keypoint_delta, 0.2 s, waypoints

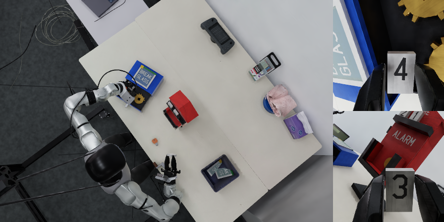R 20 1362 -20, -2 -30 95, 79 -59 -18, 26. L -190 1441 342, 42 87 25, -65 49 -58, 26. Camera 1504, 0 99 15, 100 0 0

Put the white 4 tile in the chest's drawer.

R500500500510492498490508502 L501509500507495506491508492
